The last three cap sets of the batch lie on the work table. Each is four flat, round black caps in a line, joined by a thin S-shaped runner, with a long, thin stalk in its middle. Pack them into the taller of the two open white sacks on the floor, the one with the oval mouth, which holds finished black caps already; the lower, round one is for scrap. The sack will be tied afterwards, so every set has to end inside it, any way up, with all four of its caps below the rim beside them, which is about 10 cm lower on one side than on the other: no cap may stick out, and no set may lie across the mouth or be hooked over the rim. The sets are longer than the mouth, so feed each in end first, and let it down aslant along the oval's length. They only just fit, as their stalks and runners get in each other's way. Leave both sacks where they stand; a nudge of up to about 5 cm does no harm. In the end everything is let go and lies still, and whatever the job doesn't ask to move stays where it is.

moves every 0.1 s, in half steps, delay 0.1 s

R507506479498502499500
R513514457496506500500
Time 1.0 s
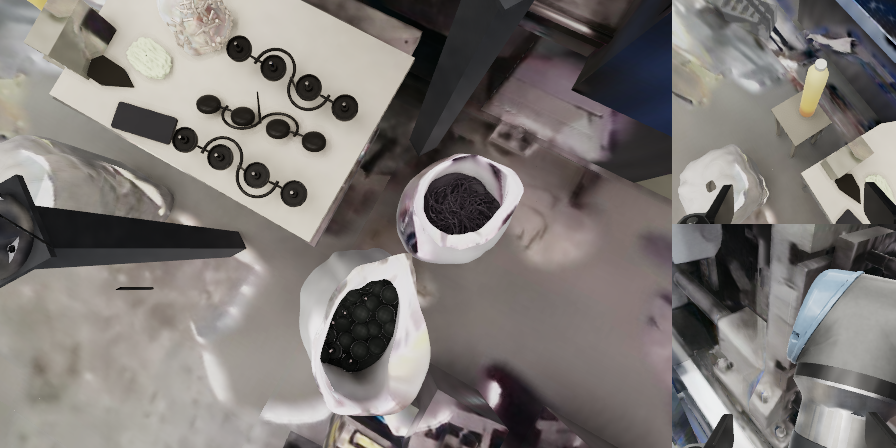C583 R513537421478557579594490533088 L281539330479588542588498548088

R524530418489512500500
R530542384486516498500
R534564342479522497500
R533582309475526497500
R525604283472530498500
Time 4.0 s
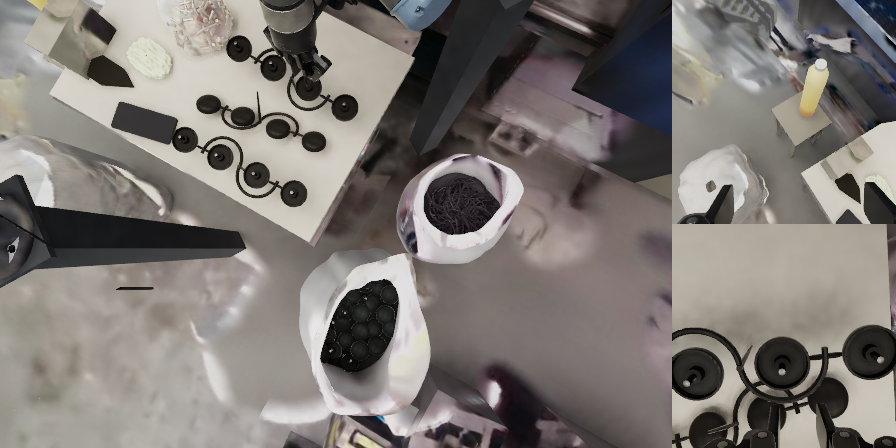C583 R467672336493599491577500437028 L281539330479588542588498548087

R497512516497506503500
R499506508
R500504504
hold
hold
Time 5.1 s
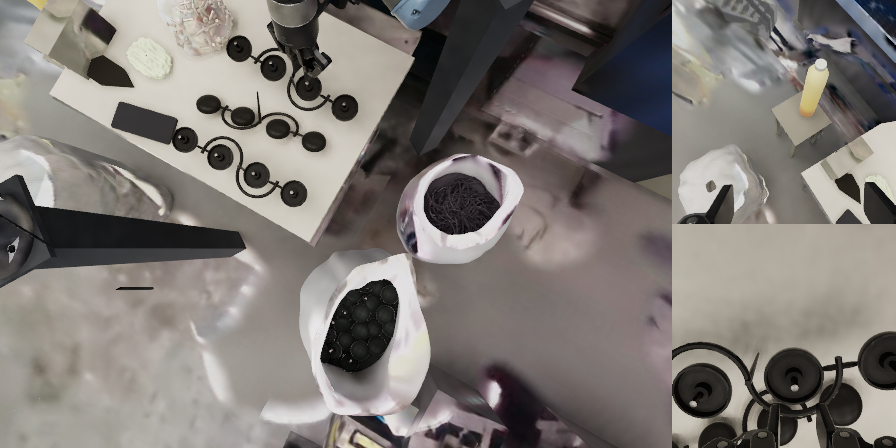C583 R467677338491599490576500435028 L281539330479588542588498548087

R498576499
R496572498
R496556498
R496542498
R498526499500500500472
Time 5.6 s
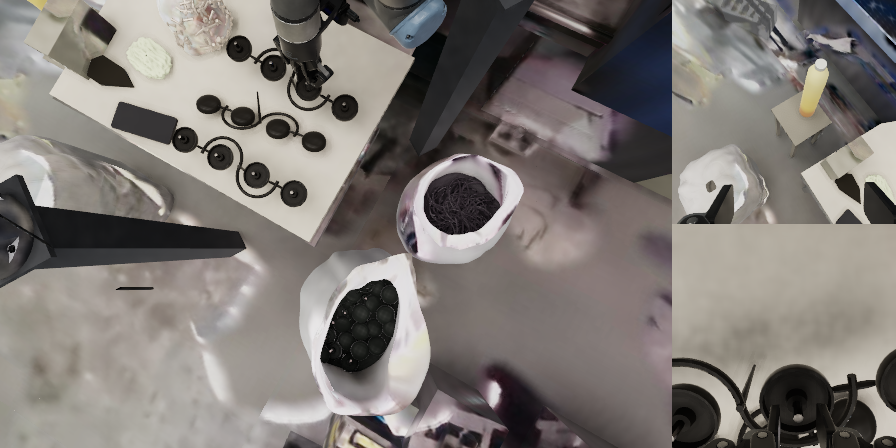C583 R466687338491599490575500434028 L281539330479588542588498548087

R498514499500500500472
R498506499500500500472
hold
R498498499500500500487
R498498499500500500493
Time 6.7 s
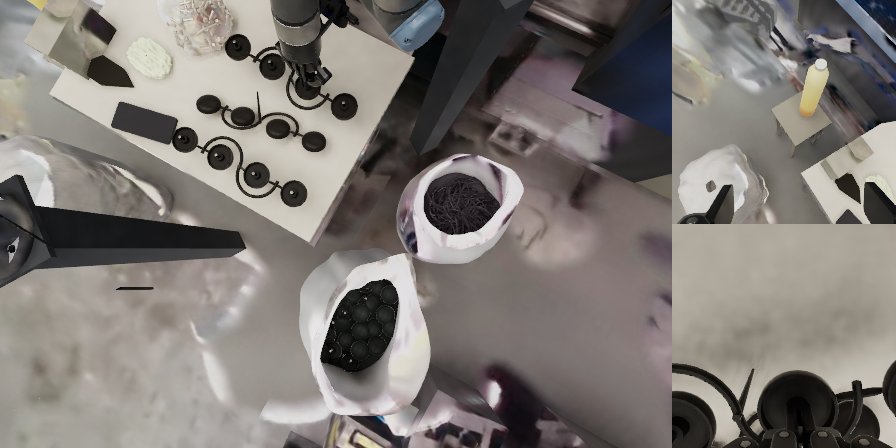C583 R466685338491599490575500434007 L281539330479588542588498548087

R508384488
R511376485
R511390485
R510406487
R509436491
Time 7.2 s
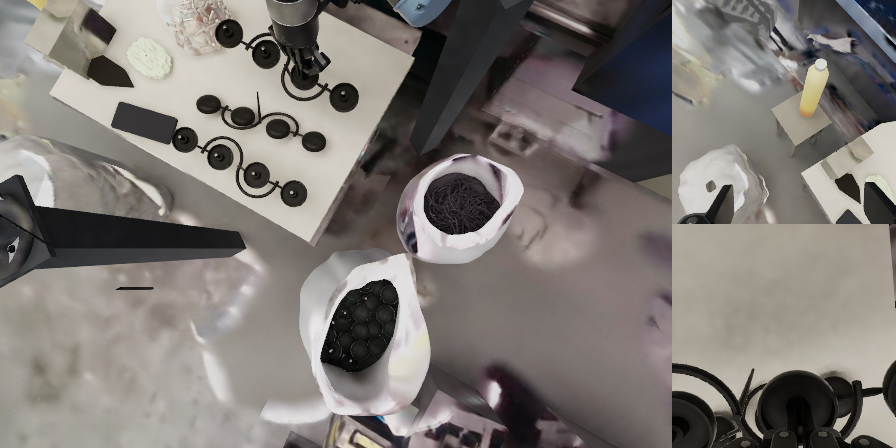C583 R467669336491599490575500434007 L281539330479588542588498548087

R505460494
R503478497
R501488498
R501494498
R500496500
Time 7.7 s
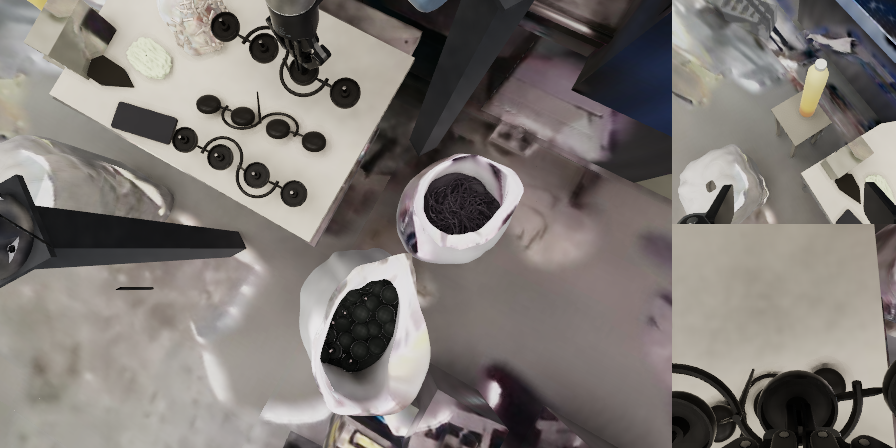C583 R468664335491599490575500434007 L281539330479588542588498548087

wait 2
R509492480498504499493
R518486460496508498493
R534476419495516498493
R549468386491522496493
R565462345488530492493
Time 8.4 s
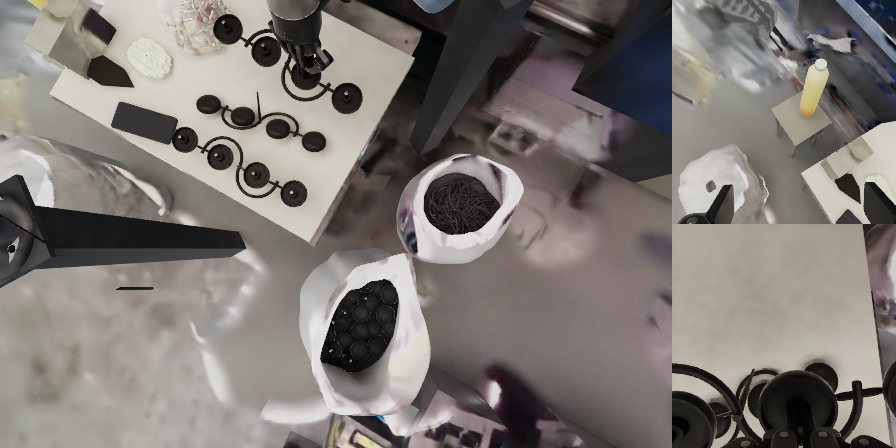C583 R471662329492599488572498431007 L281539330479588542588498548087

R577458315486536492493
R581460291485540489493
R582464274483542488493
R578472263484544486493
R574480257482544485493
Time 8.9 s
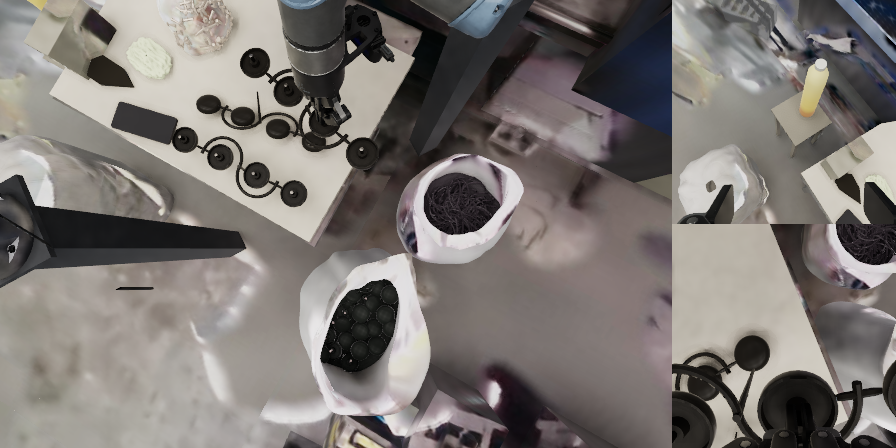C583 R481657300493598483557489418007 L281539330479588542588498548087

R565492257482544485493
R559502257482544485493
R547512260485544484493
R540520261485542484493
R531532262485542484493
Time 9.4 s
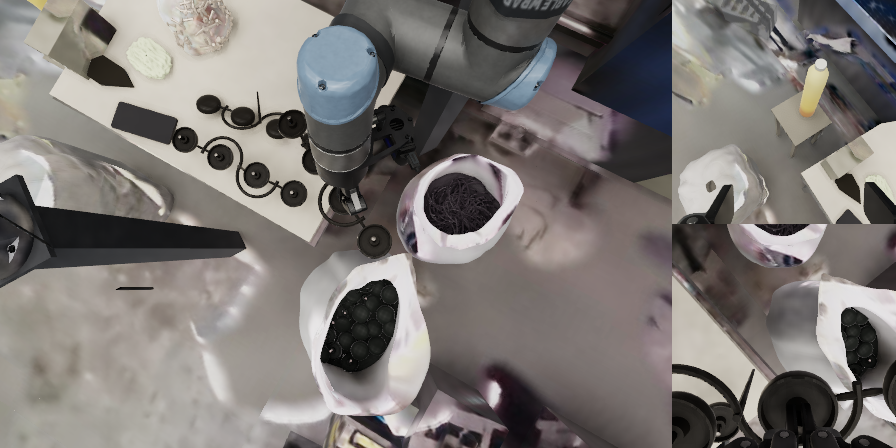C583 R490656264496597475536478409007 L281539330479588542588498548087

R523540265485542484493
R513552267485540484493
R506560268485540484493
R498568271486540483493
R493574273486538483493
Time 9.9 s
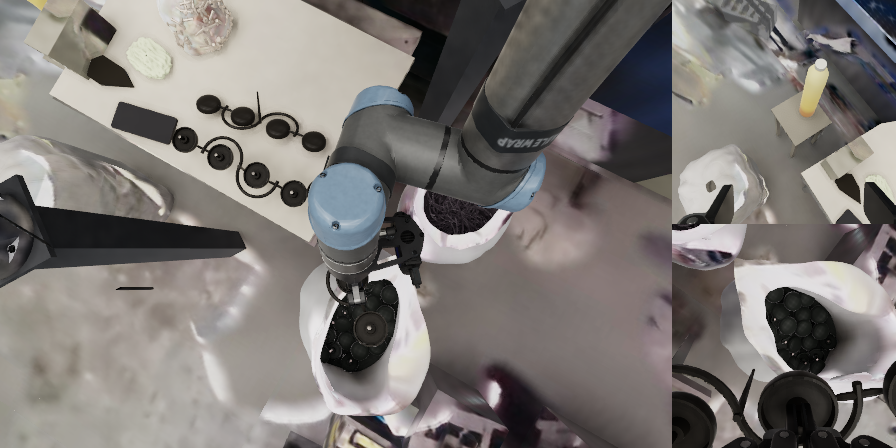C583 R492663229497595468514469406007 L281539330479588542588498548087

R488576282488536483493
R486576292488534483493
R486568316489530486493
R487562338490528489493
R492550371493522490493
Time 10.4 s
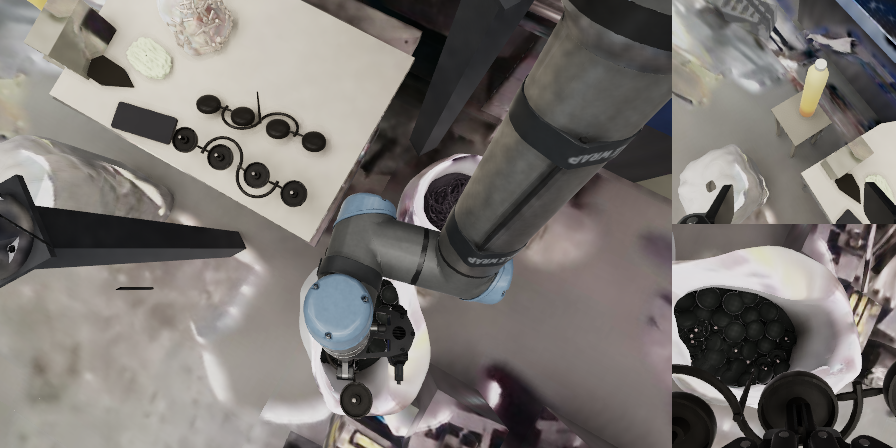C583 R490674198499593463494463407007 L281539330479588542588498548087

R493540398494518493493
R497526433496512494493
R499516458497506497493
R499510478
R500506489
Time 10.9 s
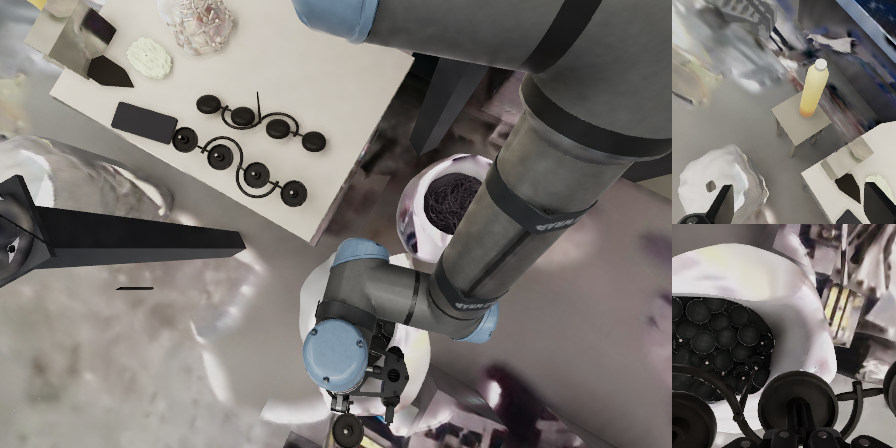C583 R489678186499592460486461409007 L281539330479588542588498548087

R502504495
R502502496
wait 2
R509508484492506499493
R515514472485512495493
R525540454473518492493
R533562442463524490493
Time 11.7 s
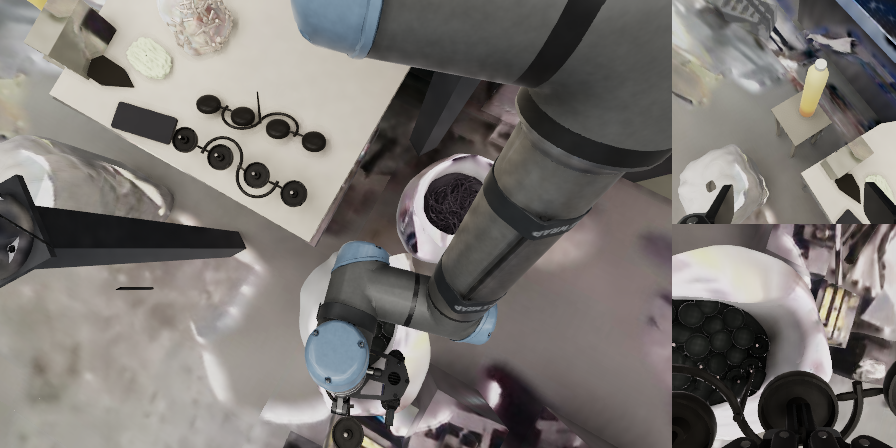C583 R490680184499590457483457411007 L281539330479588542588498548087

R531600450462522492493
R529630465464518493493
R524654491469510495493
R518668513475506497493
R514670526481502498493
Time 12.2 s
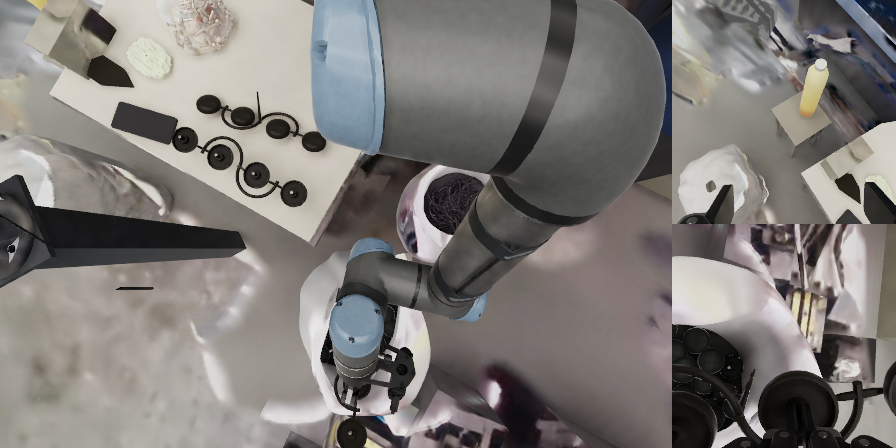C583 R493698179497581442473443422007 L281539330479588542588498548087

R512668536486500498493
R510654535492498499493
R509642535
R507628529501498498493
R505620524503498497493
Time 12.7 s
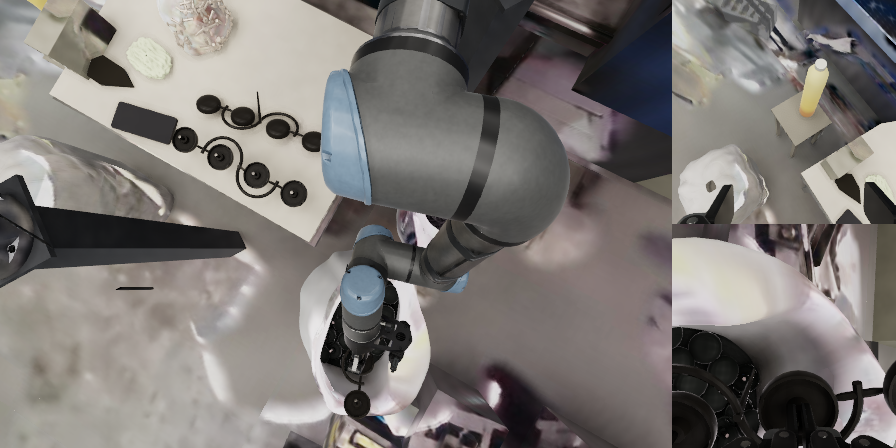C583 R495721183498578437473439425007 L281539330479588542588498548087

R503602517508498497493
R501590512508498497493
R500578509511498496493
R499570506512500497493
R500564504514500498493
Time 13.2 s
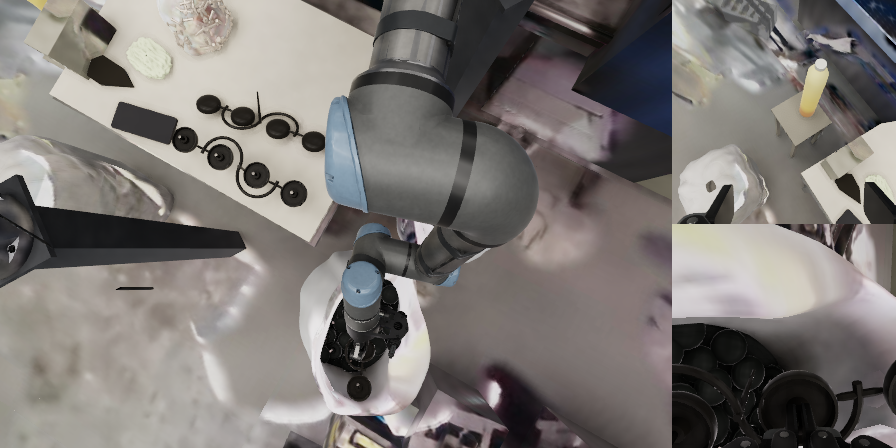C583 R496735185500580440472443423007 L281539330479588542588498548087

R499562502515500496493
R498560499517500497493
R498560499517500497493
R497558497518500495493
R497558497518500495493
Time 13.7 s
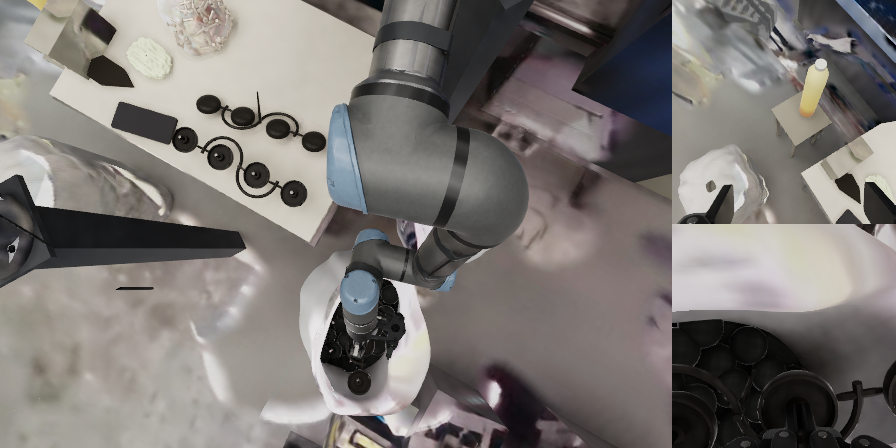C583 R496744185501585447471450418007 L281539330479588542588498548087

R497556497520500496493
R497556497520500496493
R497552497520500496493
R497550497518500495493
R497538497512500497493
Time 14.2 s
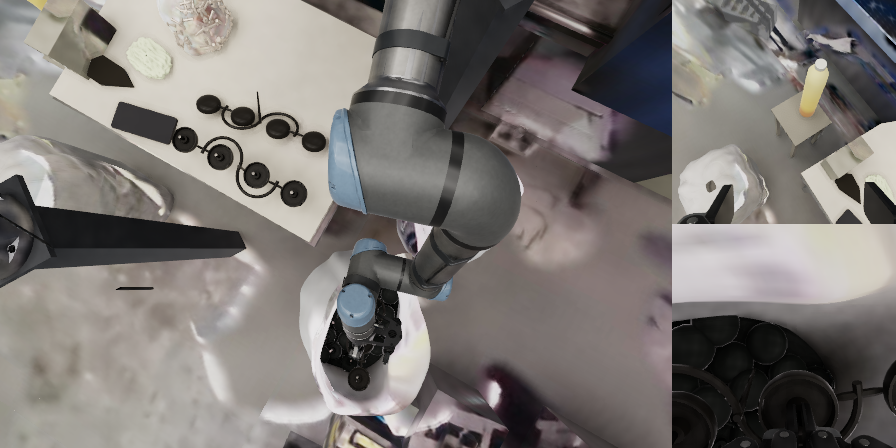C583 R495752185504590456470459414007 L281539330479588542588498548087

R497526497510500498493
R498514499
R498508499
R499504502
hold
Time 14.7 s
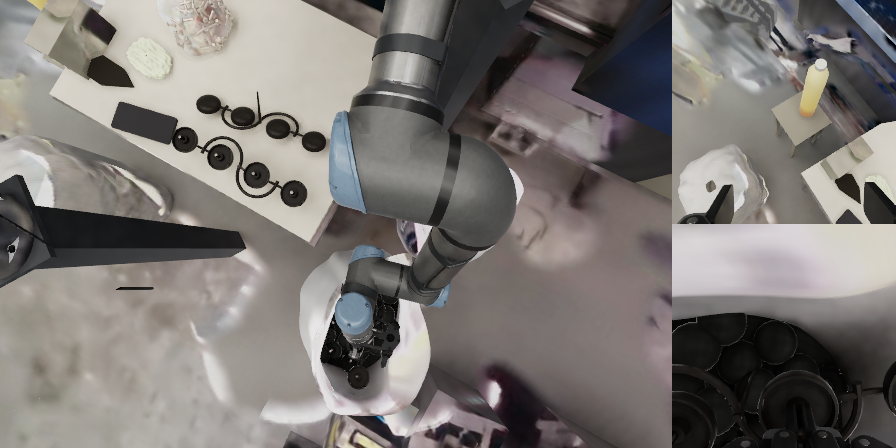C583 R495755184505591459470462412007 L281539330479588542588498548087

hold
hold
R499502502500500500521
R500502500500500500521
R500502500500500500521
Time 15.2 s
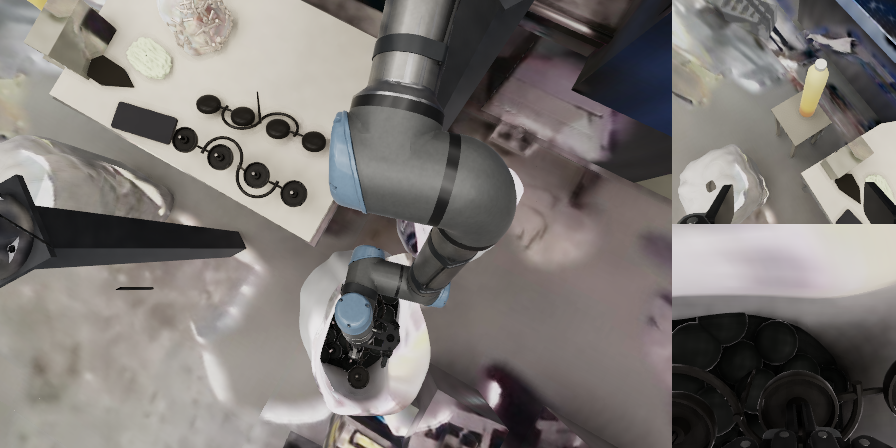C583 R495755184505591459470463412007 L281539330479588542588498548087

R500500500500500500521
R500500500500500500510
hold
hold
hold
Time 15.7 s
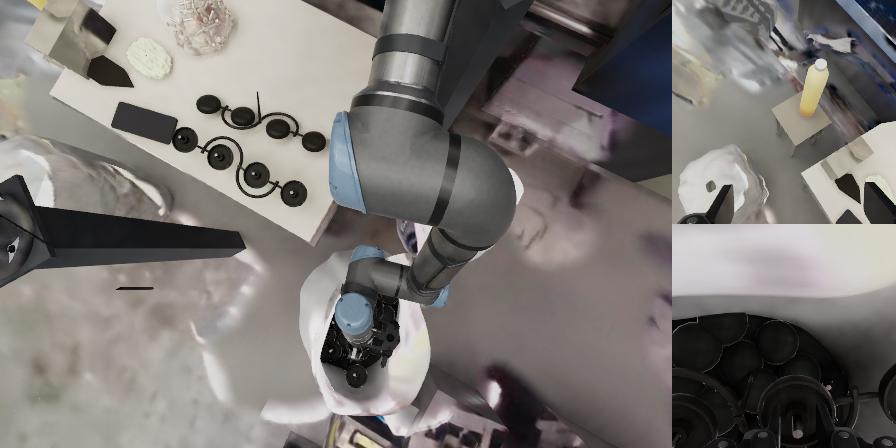C583 R495755185505591459470463412028 L281539330479588542588498548087

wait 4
R504478506
R509456515
R518418523
R524386530
R535348544
R542318554
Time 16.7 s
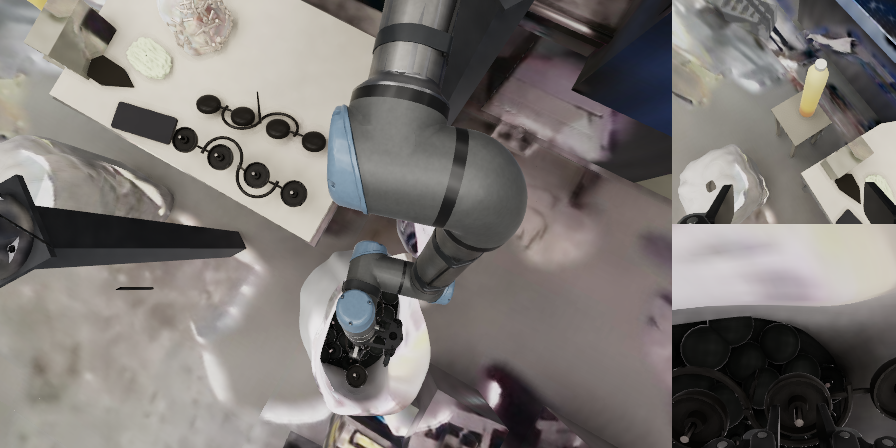C583 R497746188505591460470463412028 L281539330479588542588498548087

R548294563
R552278570
R540268573500494504500
R525262575501488507500
R495266583505476513500
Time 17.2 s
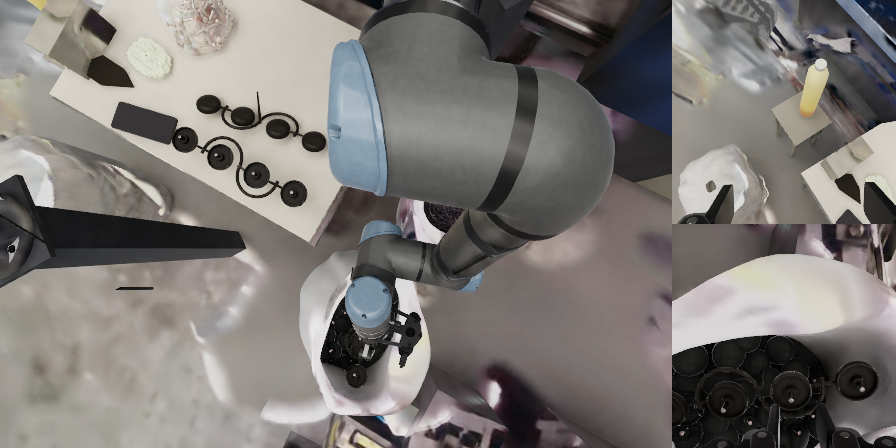C583 R504715198504592460471463412028 L281539330479588542588498548087

R468274591507464519500
R440292609510454522500
R418310623513448525500
R399336641514442526500
R387358653516438527500
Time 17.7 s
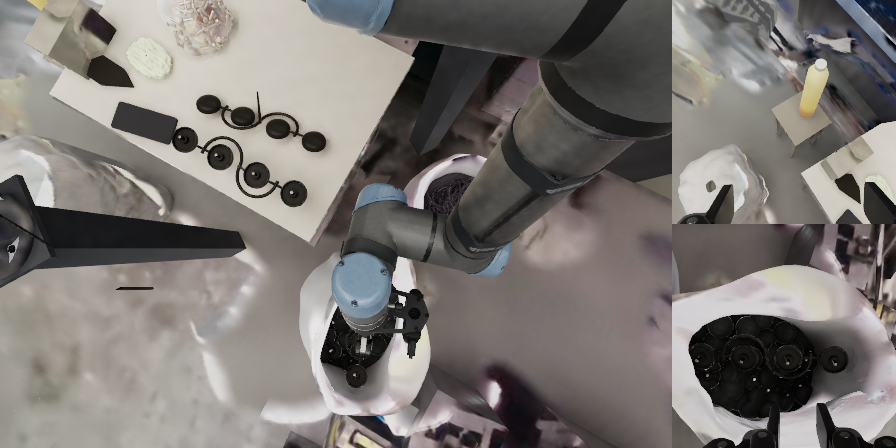C583 R497683213503594465494465406028 L281539330479588542588498548087

R377386666516434527500
R371406674516434527500
R365430683517432525500
R362446686517432525500
R360466689518432523500
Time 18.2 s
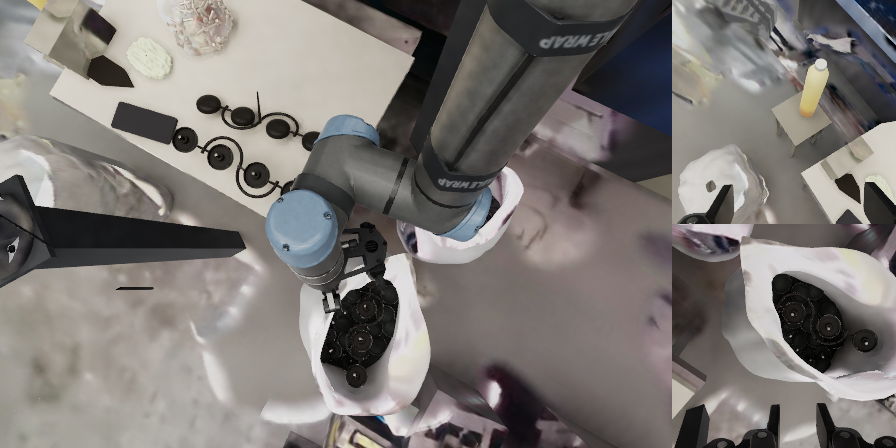C583 R477669238500597474530475408028 L281539330479588542588498548087

R359480691518434523500
R362496686519436522500
R366508681517438521500
R373520671518442519500
R379530662517446516500
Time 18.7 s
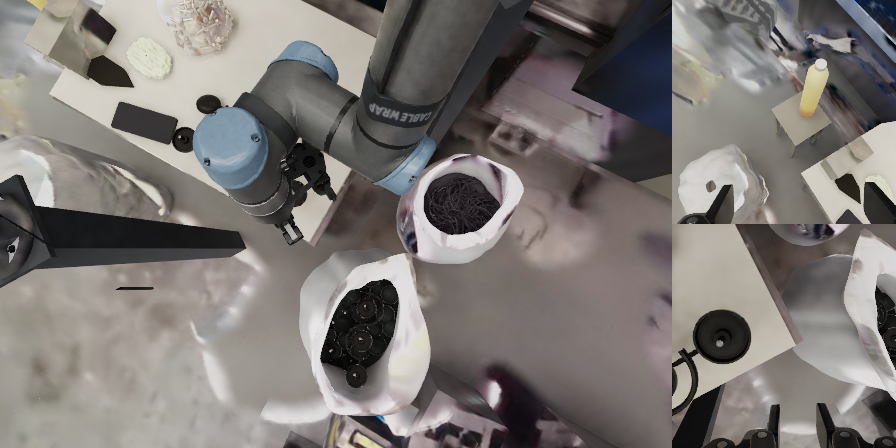C583 R457667266496598482561489422028 L281539330479588542588498548087

R391534644516452514500
R404540630513458510500
R425534602511466509500
R440530580507474508500
R459520552505482504500
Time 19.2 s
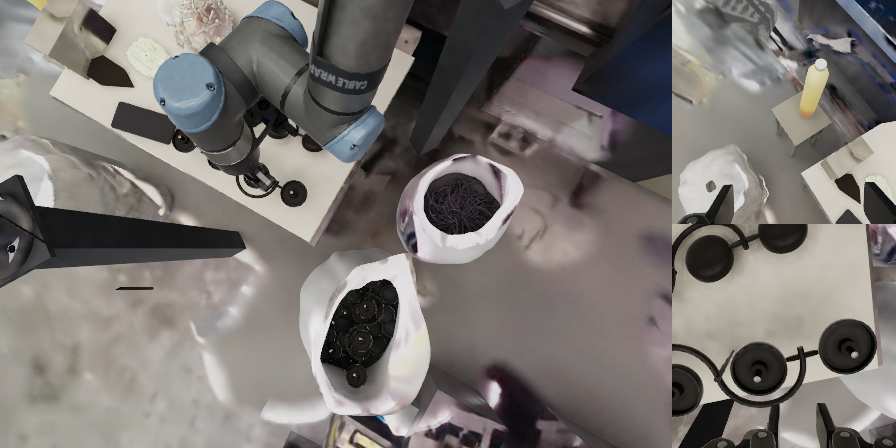C583 R442672286493599488578498437028 L281539330479588542588498548087

R474512532503490503500
R486506516502494501500
R492504507
R495502502
hold
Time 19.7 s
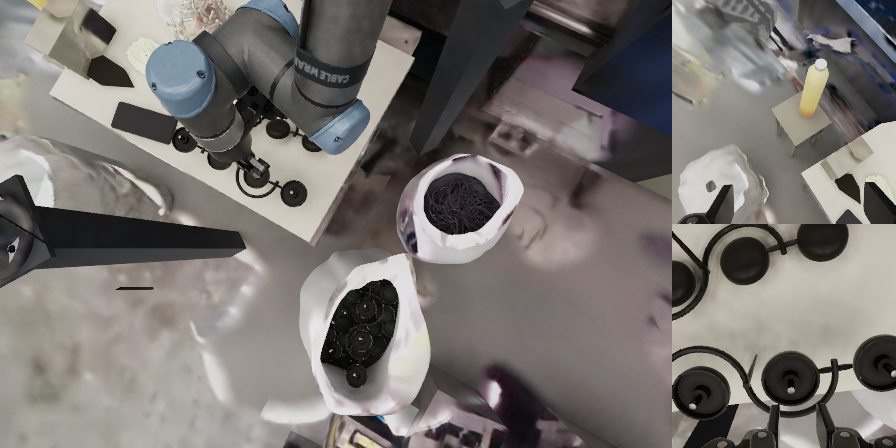C583 R439674290492599489581500441028 L281539330479588542588498548087

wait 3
R496514498497506503500
R495526498493512506500
R494542495490518508500
R493556497490522508500
R493560497492520507500
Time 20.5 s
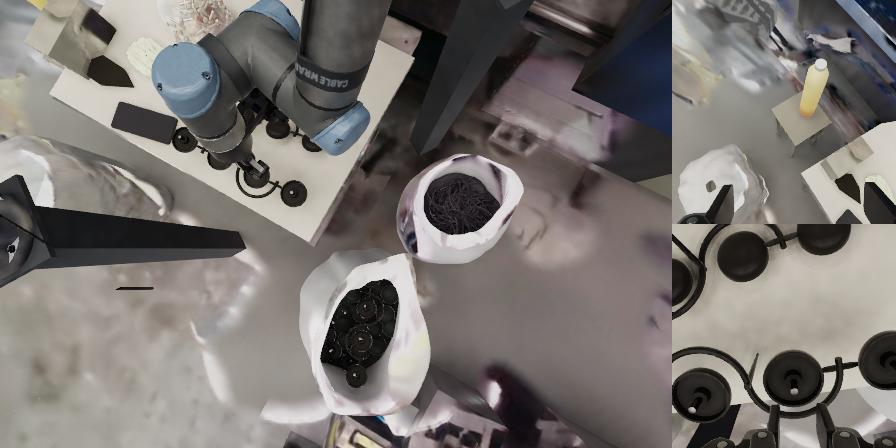C583 R438677289489599487578500437028 L281539330479588542588498548087

R495562496493514506500
R497558497497508503500
R497554497
R497542497
R499534497
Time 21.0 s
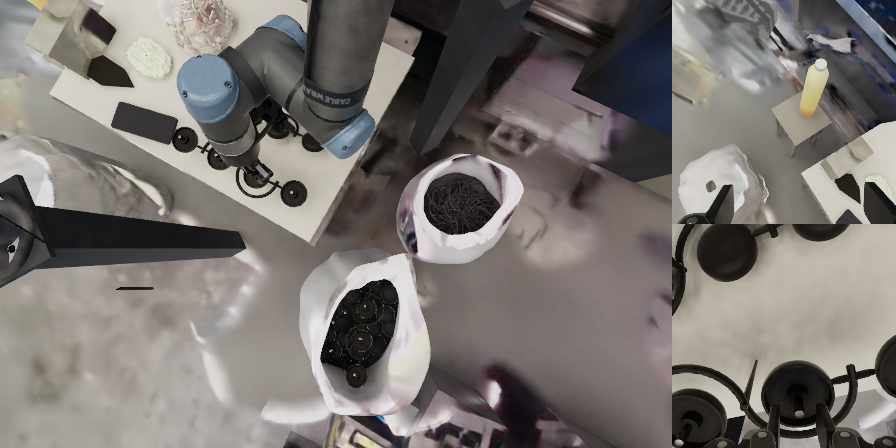C583 R437686289487598485574500433028 L281539330479588542588498548087

R499522497499502502471
R501512498499502502471
R501504498499502502471
hold
R501498498500500500487
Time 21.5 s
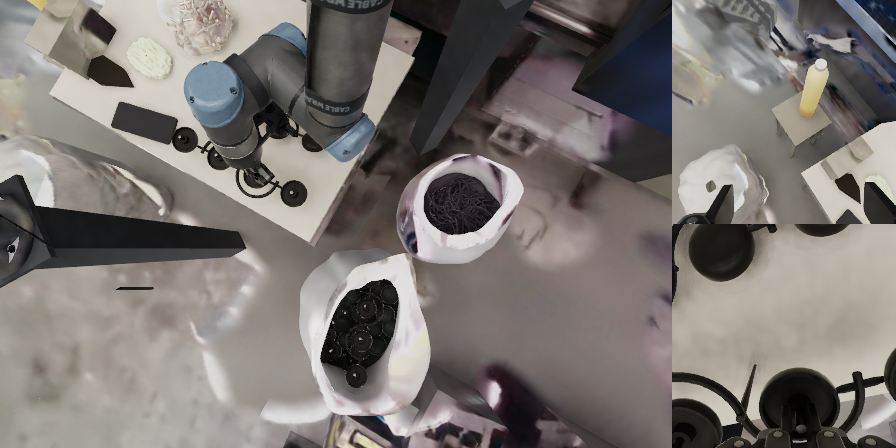C583 R437689289486598485573500432007 L281539330479588542588498548087

R501498498500500500493
R501496498500500500493
R500496500500500500493
R502476501
R500458500
R504430495
R507410490
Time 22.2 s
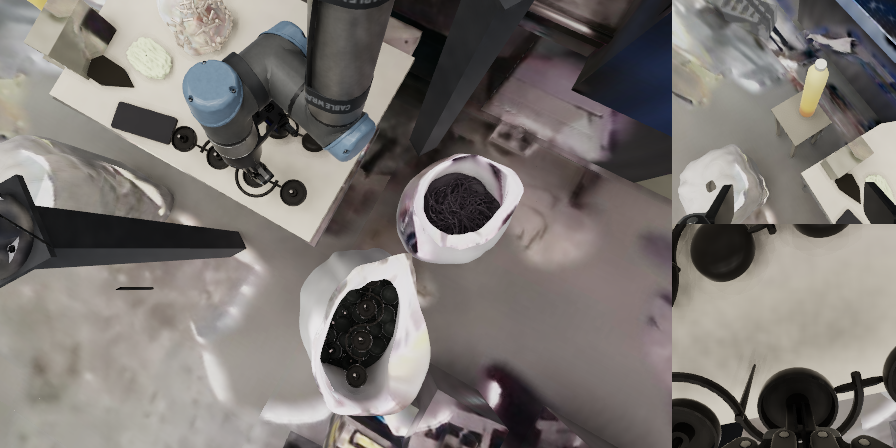C583 R437686289486598485573500432007 L281539330479588542588498548087

R515398482
R519394478
R519406478
R518420480
R514444484
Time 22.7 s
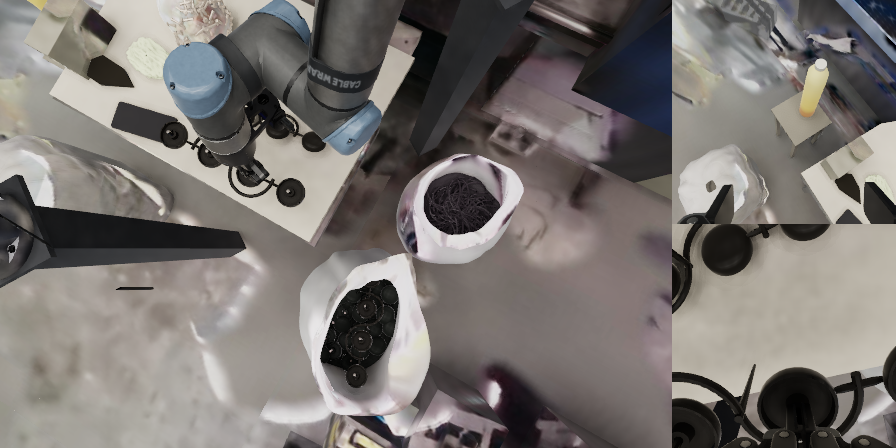C583 R439672286486598485573500432007 L281539330479588542588498548087

R509464489
R505480494
R502488496
R501494498
hold
